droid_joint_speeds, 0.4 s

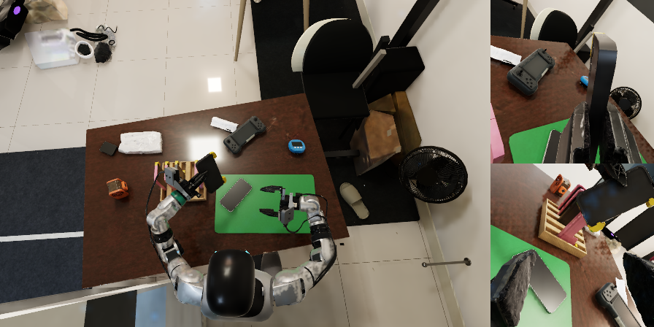R joints -40 -51 26 21 37 -43 68, 286 -84 197, 12 98 -13, 80 -2 60, 76. L joints -42 38 24 -7 -75 70 -7, 369 129 252, 74 -67 -9, -54 -67 50, 10. Camera 73 -29 1151, 35 1 -94, 0 -100 -1

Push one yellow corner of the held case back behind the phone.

[0.00, 0.01, 0.00, -0.03, 0.17, 0.10, 0.06, 0.01, -0.11, 0.05, -0.26, 0.42, -0.04, 0.17, -0.55, 1.00]
